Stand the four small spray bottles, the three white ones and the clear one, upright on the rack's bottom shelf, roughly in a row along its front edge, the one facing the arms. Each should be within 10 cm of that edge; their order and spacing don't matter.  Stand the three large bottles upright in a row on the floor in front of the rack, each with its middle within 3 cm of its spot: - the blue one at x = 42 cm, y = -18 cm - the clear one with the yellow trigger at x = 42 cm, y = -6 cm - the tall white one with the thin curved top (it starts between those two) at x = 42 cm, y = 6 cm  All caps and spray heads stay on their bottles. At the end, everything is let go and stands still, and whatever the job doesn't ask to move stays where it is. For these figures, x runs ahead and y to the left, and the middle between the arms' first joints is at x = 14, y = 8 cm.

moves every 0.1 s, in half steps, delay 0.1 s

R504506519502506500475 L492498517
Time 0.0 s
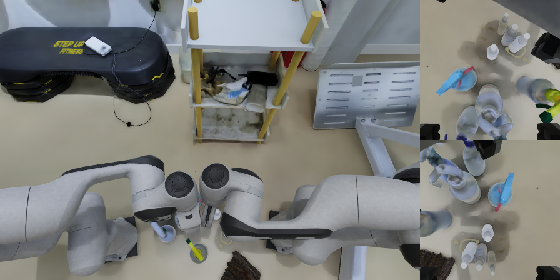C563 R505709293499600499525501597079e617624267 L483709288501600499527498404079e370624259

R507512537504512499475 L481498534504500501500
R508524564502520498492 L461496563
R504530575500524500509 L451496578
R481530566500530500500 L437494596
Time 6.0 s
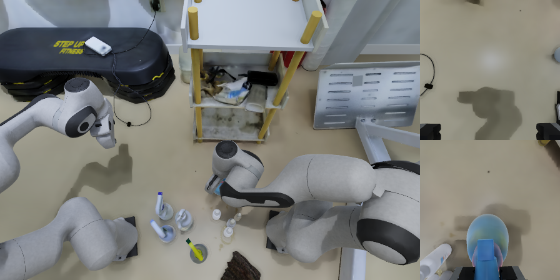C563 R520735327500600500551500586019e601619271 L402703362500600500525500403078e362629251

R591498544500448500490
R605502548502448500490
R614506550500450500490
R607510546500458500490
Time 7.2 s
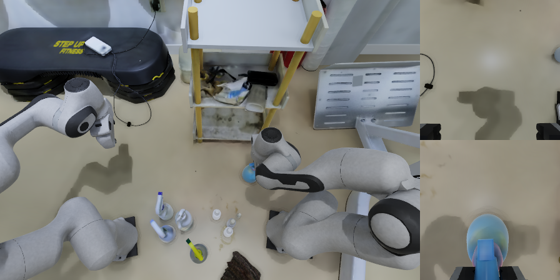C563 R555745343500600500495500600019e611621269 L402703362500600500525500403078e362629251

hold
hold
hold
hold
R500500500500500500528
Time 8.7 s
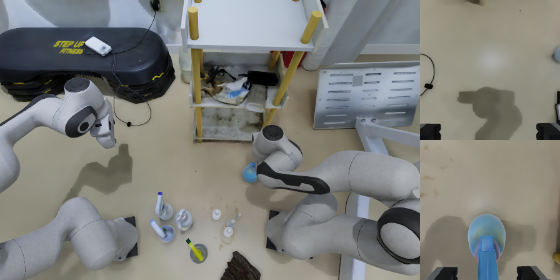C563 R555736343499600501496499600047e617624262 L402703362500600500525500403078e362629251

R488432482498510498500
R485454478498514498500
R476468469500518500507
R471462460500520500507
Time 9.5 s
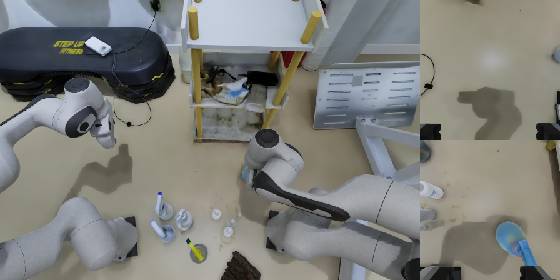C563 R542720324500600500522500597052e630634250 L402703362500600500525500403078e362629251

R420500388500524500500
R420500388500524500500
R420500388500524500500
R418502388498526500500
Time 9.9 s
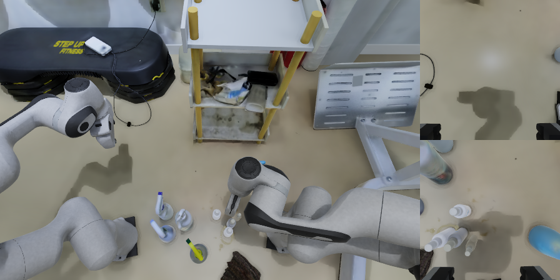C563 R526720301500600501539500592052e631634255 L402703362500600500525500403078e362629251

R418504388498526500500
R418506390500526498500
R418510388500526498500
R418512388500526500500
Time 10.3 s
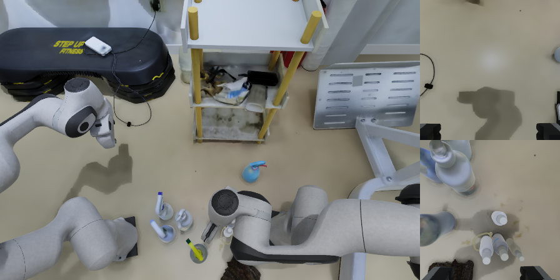C563 R509721278500600501557499582052e620626260 L402703362500600500525500403078e362629251

R427514399498526500500
R435514411498524500500
R448512433498518500500
R459510446500514500500
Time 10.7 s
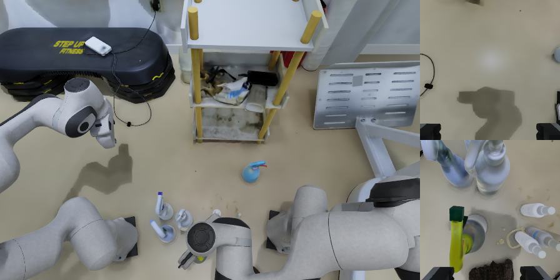C563 R495723258500600500571500571052e604620261 L402703362500600500525500403078e362629251

R476506467500510500500
R485504478
R493502491
R496502497
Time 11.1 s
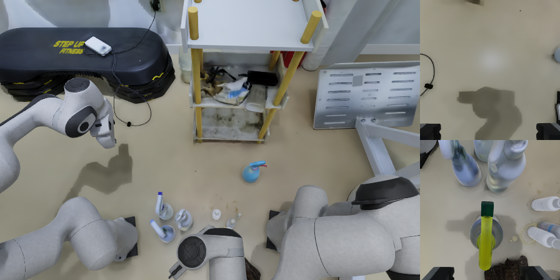C563 R491724251500600500574500567052e597619261 L402703362500600500525500403078e362629251

hold
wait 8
R500526498
R500550498
R500568500
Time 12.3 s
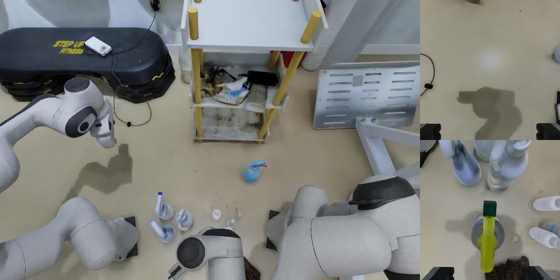C563 R490727251500600500574500567052e594619261 L402703362500600500525500403078e362629251

R499562504
R500540502502500500493
R500524500502500500493
R500506500500500500460
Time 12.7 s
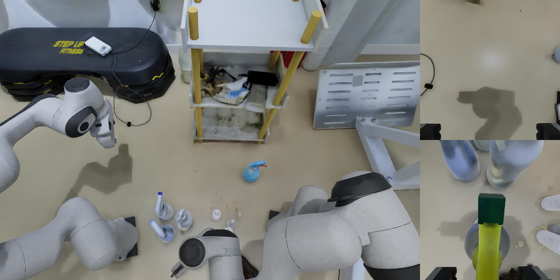C563 R490738251500600500574500567045e585618263 L402703362500600500525500403078e362629251

R500502500500500500460
R500500502500500500471
R500500500500500500483
R500500500500500500483
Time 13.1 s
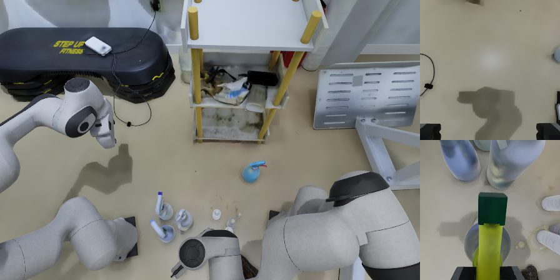C563 R490739251500600500575500567017e586618263 L402703362500600500525500403078e362629251

R500500500500500500483
R500478500
R500456500
R502442500
R504448499
R504476501
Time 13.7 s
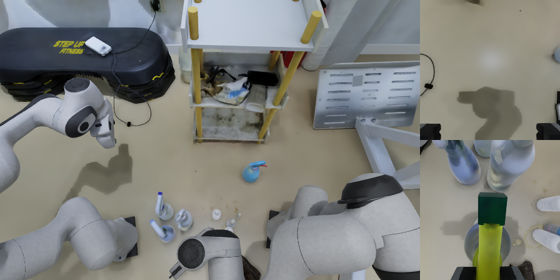C563 R490731251500600501575500567017e591618262 L402703362500600500525500403078e362629251

R500492500
hold
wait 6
R503476506500494500490
R505452511500488500490
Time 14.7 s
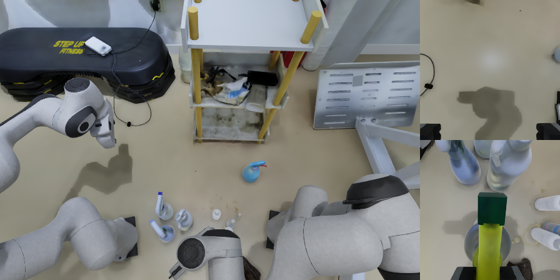C563 R490729251500600500574500567017e594619262 L402703362500600500525500403078e362629251

R510414528500476500490
R513396538500468500490
R517396571500460498490
R518406589500452498490
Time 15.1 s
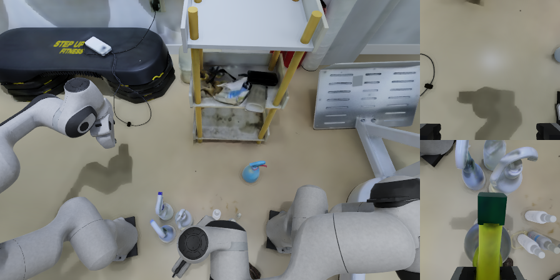C563 R492711258499600500559500581017e605621261 L402703362500600500525500403078e362629251

R517436613500452498490
R516456623500452500490
R515482631502454498490
R512494635500456500490
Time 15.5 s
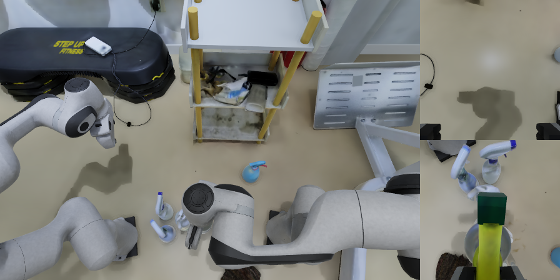C563 R495698281500600500525500597017e612622264 L402703362500600500525500403078e362629251

R515504633500454500490
R517508633500454500490
R530524625502456498490
R539538618502454498490
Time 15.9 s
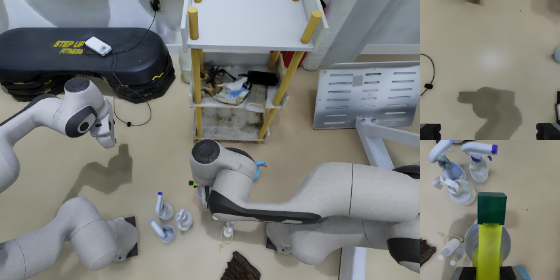C563 R500699313500600500487500599017e610621269 L402703362500600500525500403078e362629251

R553562604502456500490
R562574593502458502490
R571588574500462500490
R572592564500464500490
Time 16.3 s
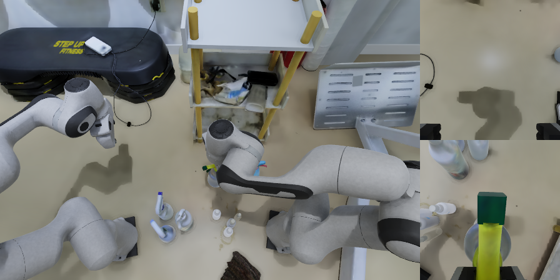C563 R512712330500600500459500591017e609620273 L402703362500600500525500403078e362629251

R565588555502468500490
R560582550502472500490
R538570531502482500490
R520564519502492500490
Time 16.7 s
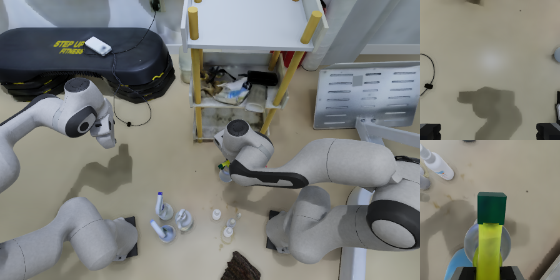C563 R525730341500600499440501580017e606620277 L402703362500600500525500403078e362629251

R501544506
R500530502
R498510502
R500504502
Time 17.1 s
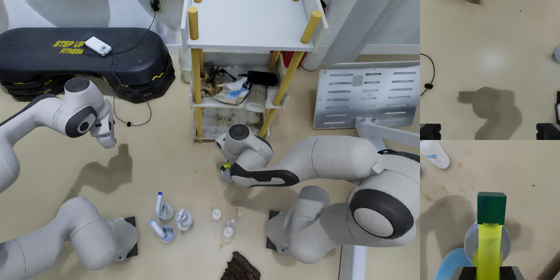C563 R527738342500600500438500578017e600619280 L402703362500600500525500403078e362629251

hold
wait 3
R500500500500498500529
R500500500500498500529
R500500500500500500526
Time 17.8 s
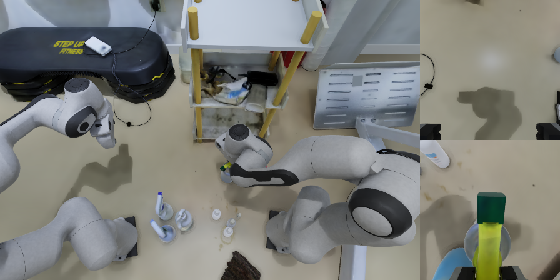C563 R526739343500600500437500578030e599619281 L402703362500600500525500403078e362629251

R500502498500500500505
hold
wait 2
R500478500
R500456500
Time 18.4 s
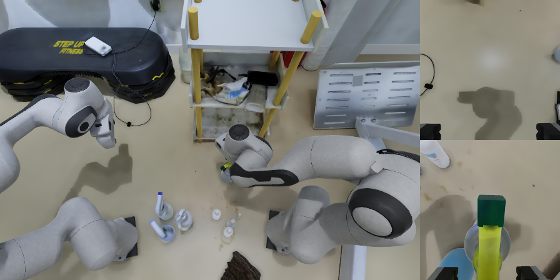C563 R526738343500600500437500578046e600619280 L402703362500600500525500403078e362629251

R499430496
R497424492500498498500
R476450469500490498500
R458476452500484498500
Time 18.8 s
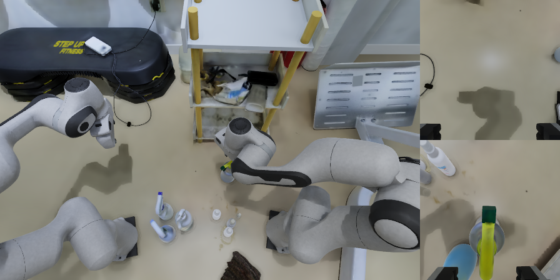C563 R525726341500600500436499577046e608620276 L402703362500600500525500403078e362629251

R433498425498476500506
R423498415500472500506
R413496408500470500505
R415496410500470500500
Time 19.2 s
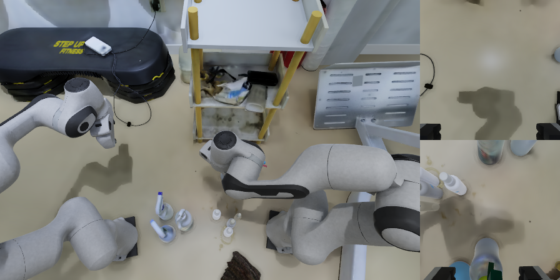C563 R508724322500600501420499561050e606620278 L402703362500600500525500403078e362629251

R415496410498470500500
R415496410498470500500
R413498412500470500500
R415498414500470500500
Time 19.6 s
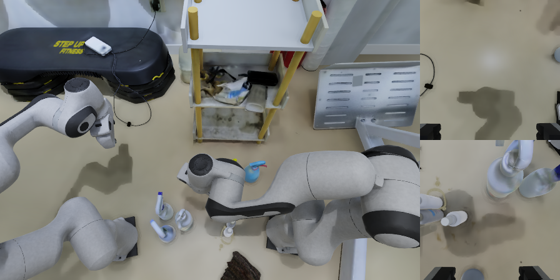C563 R493723305500600500410500543050e597618280 L402703362500600500525500403078e362629251

R427498424500474498500
R436496435498478498500
R452496453498482500500
R463496463500486500500
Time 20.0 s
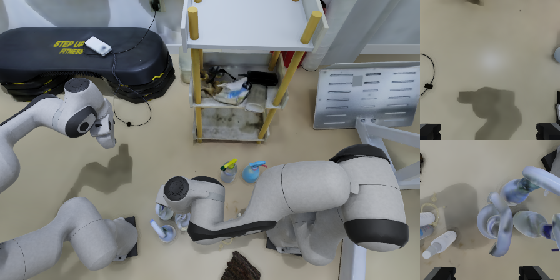C563 R476723288500600500403500524050e584617279 L402703362500600500525500403078e362629251

R481498479500492500500
R488498486
R496500497
hold
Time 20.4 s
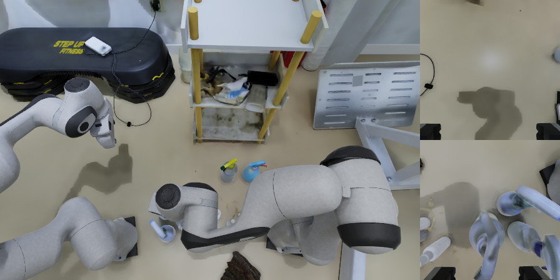C563 R474723285500600500402500521050e580618278 L402703362500600500525500403078e362629251

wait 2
R500524500
R500548500500498500500
R498566500
R498564502
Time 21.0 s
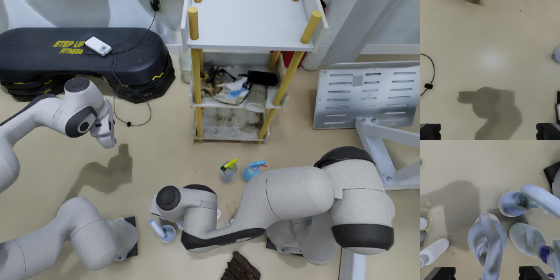C563 R474729284500600500402500520050e576618278 L402703362500600500525500403078e362629251

R498540502500500500494
R500522502500500500494
R500504500500500500460
R500500500500500500460
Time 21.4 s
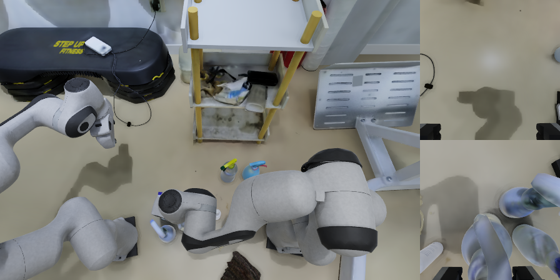C563 R473737285500600500402500520028e570619277 L402703362500600500525500403078e362629251

R500500500500500500472
R500500500500500500483
R500500500500500500483
R500500500500500500483
R500478500
R500456500
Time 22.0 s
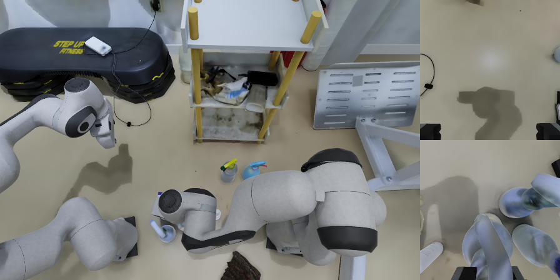C563 R473737285500600500402500520017e571619277 L402703362500600500525500403078e362629251

R500442500
R502446502
R502474502
R500492502
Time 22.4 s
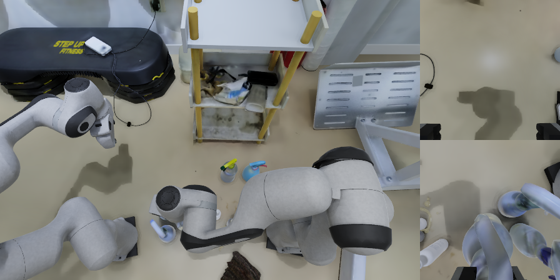C563 R473728284500600500402500520017e576618277 L402703362500600500525500403078e362629251

hold
hold
R500496502
R500496502
hold
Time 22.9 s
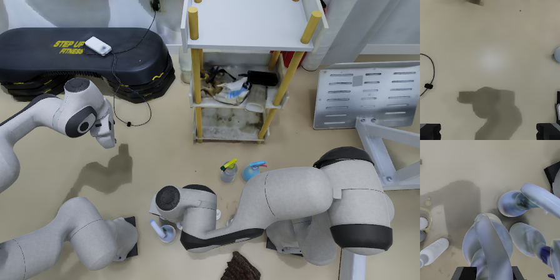C563 R473727285501600500402500520017e577618278 L402703362500600500525500403078e362629251

hold
hold
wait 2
R509500521500490500490
R517502543500482500490
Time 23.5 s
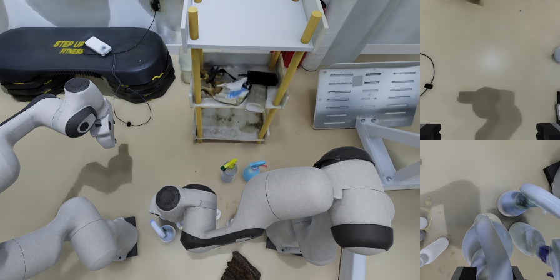C563 R474727285500600500402500518017e578618278 L402703362500600500525500403078e362629251

R532502581498472502490
R539504602498462502490
R547504619500456502490
R548504621500454500490
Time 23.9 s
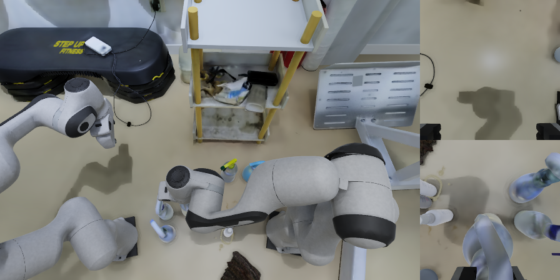C563 R482728306500600500400500490017e582618281 L402703362500600500525500403078e362629251

R546504621500454500490
R546504621498454500490
R542506610500458500490
R535508598500462500490
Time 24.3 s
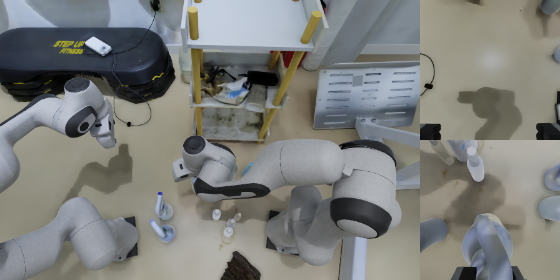C563 R491728328500600500408500461017e584618284 L402703362500600500525500403078e362629251

R520528563500474500490
R509546540500486500490
R498546514500494500490
R496532503
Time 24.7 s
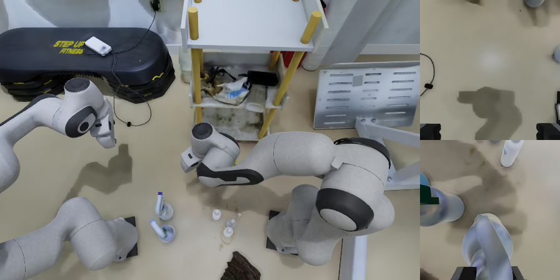C563 R496734341501600500415501447017e580618286 L402703362500600500525500403078e362629251

R498510500
hold
hold
hold
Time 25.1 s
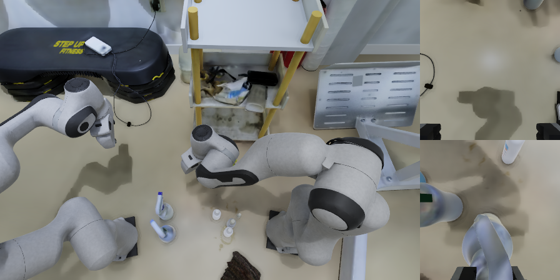C563 R496737341501600500416501446017e576619286 L402703362500600500525500403078e362629251

hold
hold
hold
R498500502500500500529
R498500500500500500529
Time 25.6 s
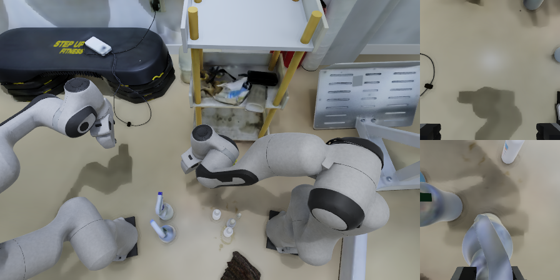C563 R496737341500600500416500446019e576619286 L402703362500600500525500403078e362629251

R500500500500500500527
R502502498498500500505
hold
hold
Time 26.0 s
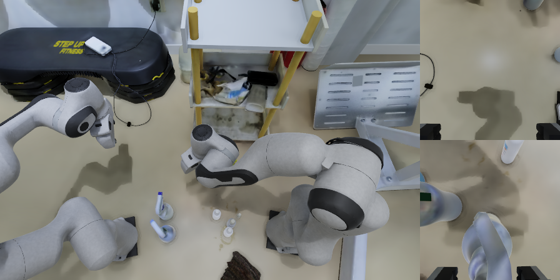C563 R495737341500600500416500446046e576619286 L402703362500600500525500403078e362629251

hold
R500476500 L523500493503498496468
R500452500 L546502486503496490468
R510426501500504500500 L584504473504494482482
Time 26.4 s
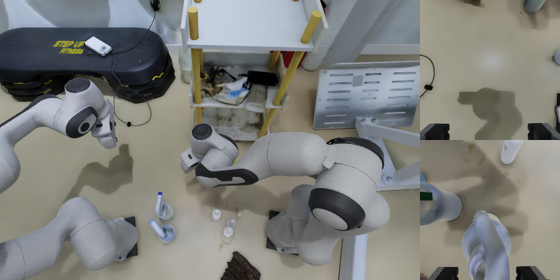C563 R495734341500600500416500446046e578619286 L405703361502600500526500404053e362629250

R522422501500506500500 L603506469507492477500
R558446506502522500500 L624506464509490475506
R586470505502536498500 L628508463510488473500
R622486508502546500500 L630506461510488473500
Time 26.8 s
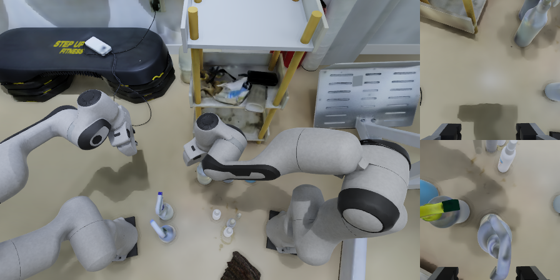C563 R505721343500600500408500461046e597619283 L432704354521598507534500406044e358631251

R632480509500554500500 L628506463510488473500
R638476512502556500500 L628506463511488475500
R634478512502554500500 L630508465511488475500
R630482509502554500500 L632510465511488475500
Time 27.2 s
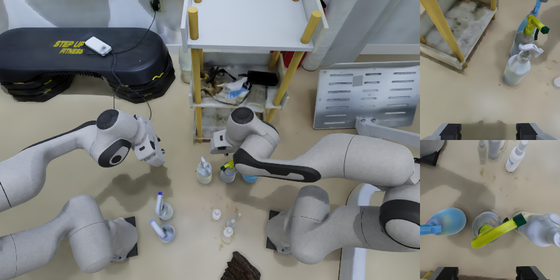C563 R530717345500600499400500497046e616623274 L455705347536592516541500409044e360630254

R634482510500554500500 L632508465512488473500
R634478512502554498500 L628508463513486476500
R632480511502556498500 L626510460513486478500
R632482509502556500500 L616516445513484481500
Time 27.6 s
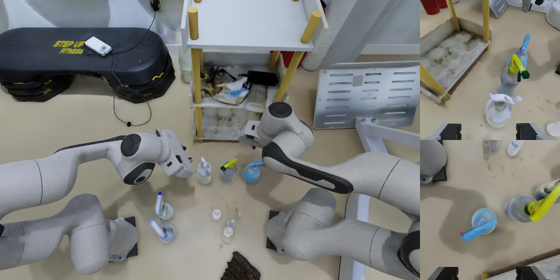C563 R558713348500600500408500539046e628631256 L483707338551582528549500413044e373623262

R632482511500554500500 L608520434510482483500
R632480511500554500500 L576522429509482491500
R629480513500554498500 L560522429507484495500e594504418
R616482511500548498500 L546522429504486497500e569510420
